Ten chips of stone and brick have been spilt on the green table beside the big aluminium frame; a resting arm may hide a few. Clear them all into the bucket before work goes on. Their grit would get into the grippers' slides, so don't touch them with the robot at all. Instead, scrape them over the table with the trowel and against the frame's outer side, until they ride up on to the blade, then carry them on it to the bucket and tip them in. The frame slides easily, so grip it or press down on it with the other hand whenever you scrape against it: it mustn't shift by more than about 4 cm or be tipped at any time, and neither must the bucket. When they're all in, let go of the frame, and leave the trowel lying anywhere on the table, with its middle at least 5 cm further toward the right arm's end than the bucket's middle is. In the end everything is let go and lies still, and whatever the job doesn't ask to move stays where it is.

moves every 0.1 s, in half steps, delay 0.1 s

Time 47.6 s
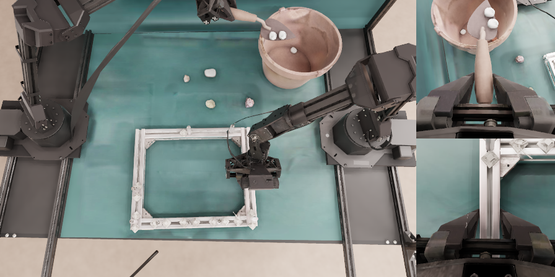C573 R535722281502586449400501497030 L524664391567573490479506402026

L552492521549524495490
L543494516552526492490
L539496511552528492490
L540496510552528492490
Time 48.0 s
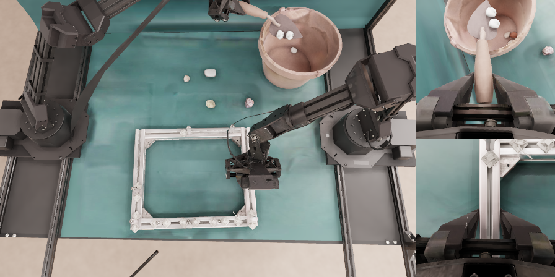C573 R535722281502586449400501497030 L532667397567575502463535414026

L538494510550526491490
L538494507547524491490
L527494503539518490490
L517498496532514494490
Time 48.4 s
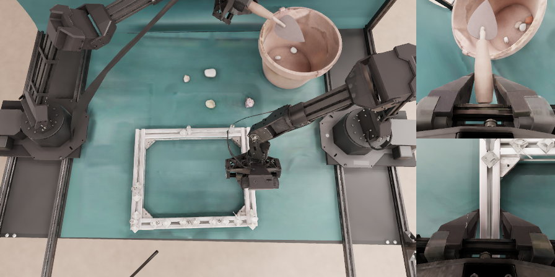C573 R535722281502586449400501497030 L537669400569571511453556432026

L498484489513506494490
L480458483499500493490
L456426474479492494490
L437404473466486495490
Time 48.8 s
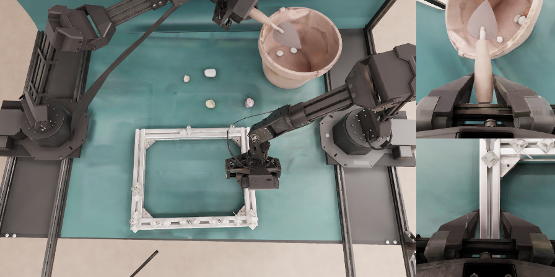C573 R535722281502586449400501497030 L536673398569572511450558436026

L411412477462482496490
L394434478463480497490
L380462472468478496490
L372480465470478497490
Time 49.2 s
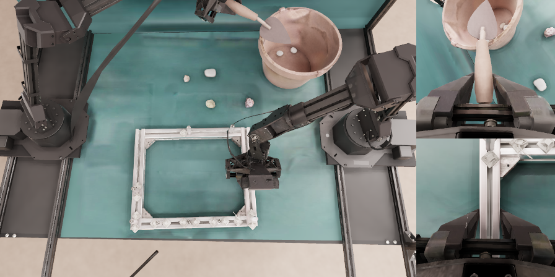C573 R535722281502586449400501497030 L519664394567574501458539418026

L369498465473478497490
L370510470475478498490
L371534480475476498490
L372554487476476500490
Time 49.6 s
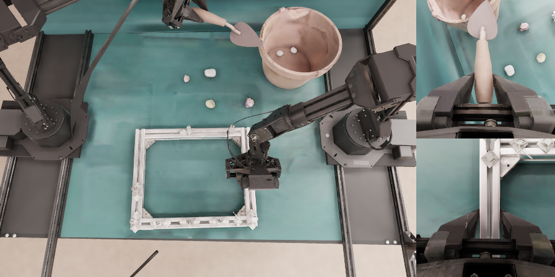C573 R535722281502586449400501497030 L496668389566575497469524408026

L374582498477474501490
L378598503477474501490
L378608506476472503490
L378608506476472503490
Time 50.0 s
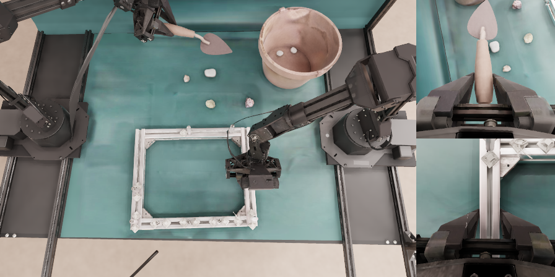C573 R535722281502586449400501497030 L477682389565575495480511403026

L386608503477474501490
L397608500479476503490
L427598495484482503490
L450594488487488503490
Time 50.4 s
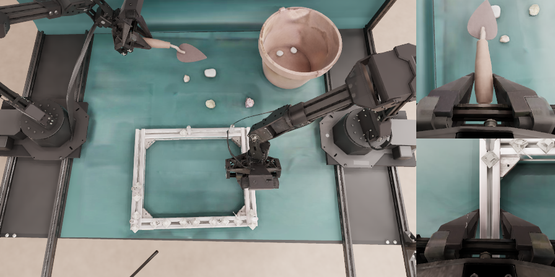C573 R535722281502586449400501497030 L457702391565576496495499400026

L476576484491494502490
L489562481494496502490
L494542484494496502490
L497530484
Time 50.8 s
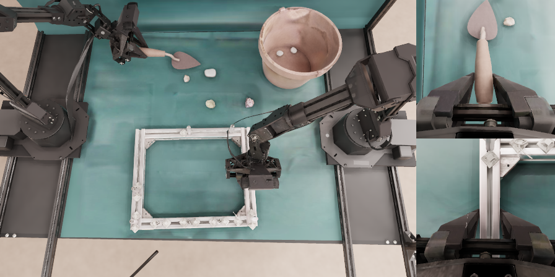C573 R535722281502586449400501497030 L454711391565576497498498400026

L498518486
L496516483
L497512484
L497514484
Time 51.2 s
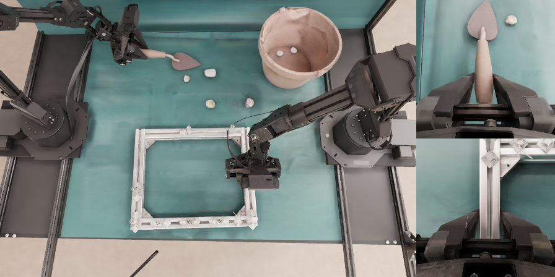C573 R535722281502586449400501497030 L454713391565576497499497400026

L497512484
L497512484
L498508489
L499506493
L500504494
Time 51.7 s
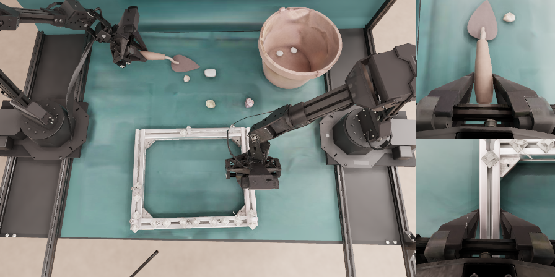C573 R535722281502586449400501497030 L454714390564576496499496400026

hold
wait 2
L502500496503500500508
L505500493
L507498483
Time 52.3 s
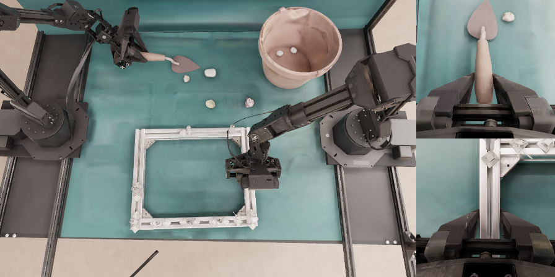C573 R535722281502586449400501497030 L454715389564577496499496400026

L507498475
L510496465504496499500
L512494455504494499500
L511494445503488500500
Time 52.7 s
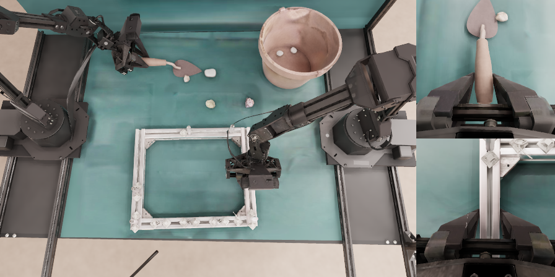C573 R535722281502586449400501497030 L455715384564577497501496400026

L510494441503484500500
L508494440503480500500
L508498440501480502500
L515496442502486499500
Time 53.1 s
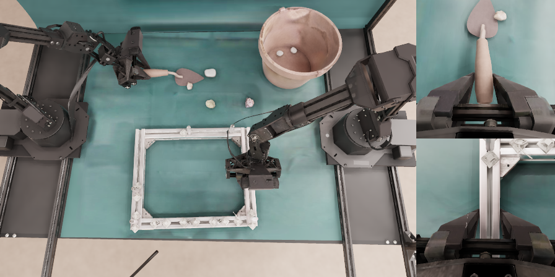C573 R535722281502586449400501497030 L457715372563578505511498401026

L520498443502492499500
L529496448502500499500
L536494453503508500500
L547494459502516499500
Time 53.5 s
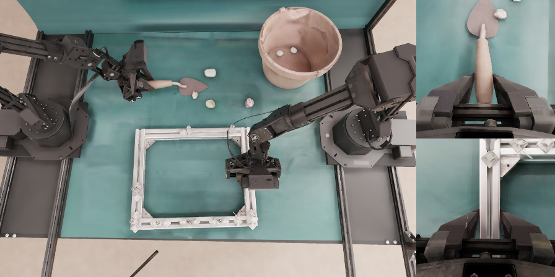C573 R535722281502586449400501497030 L461716363563578506512498401026

L555494468502522499500
L561492473500526497500
L562490470502530496500
L556492464502534496500
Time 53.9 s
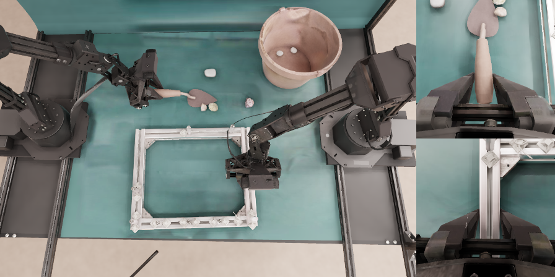C573 R535722281502586449400501497030 L469716356563578498499498400026

L555490466500536497500
L547490472503534497500
L540490479503530497500
L531490481500520497500
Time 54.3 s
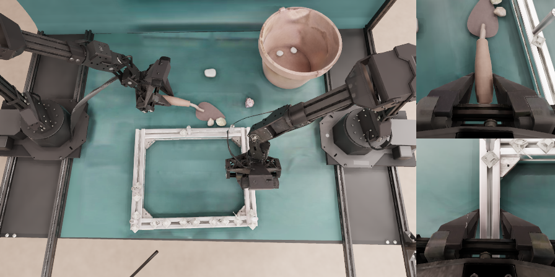C573 R535722281502586449400501497030 L476716349561577485479498402026

L524490482500514497500
L519492479503508497490
L514492477
L513492478
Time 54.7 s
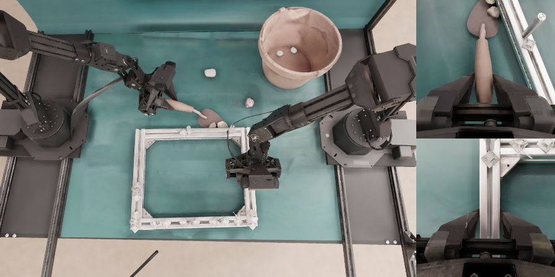C573 R535722281502586449400501497030 L479716345560577480471498404026

L510492481
L505494488496502498490
L505494493495502497490
L503496503487502498490
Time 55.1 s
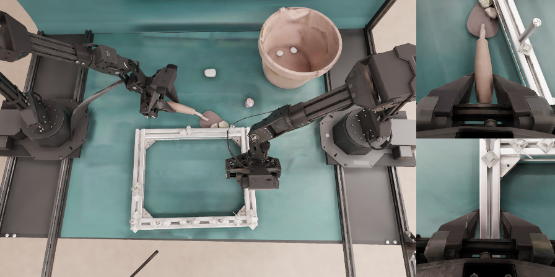C573 R535722281502586449400501497030 L480716343561577480472497404026

L503496513482504497490
L504482526473504497490
L507468536470502497490
L508448546476500497490
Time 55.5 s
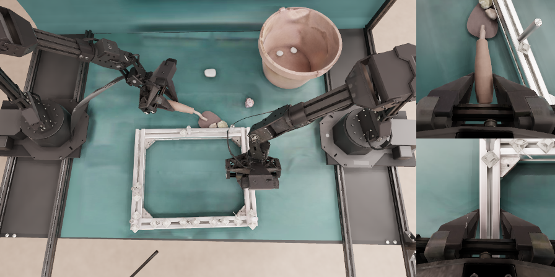C573 R535722281502586449400501497030 L479715345560574470471485406026

L509434556482498497490
L506438553492498497490
L507444544498500494490
L508458530502500493490
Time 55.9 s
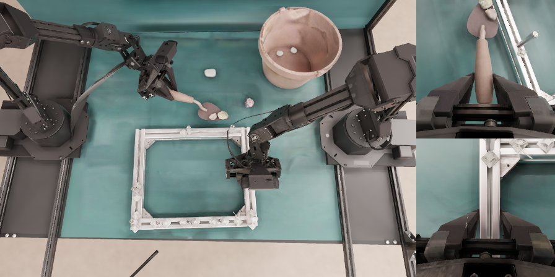C573 R535722281502586449400501497030 L479708351559570461471473408026

L508468522503498495490
L509476519503498495490
L510476518503498495490
L510476518503498495490
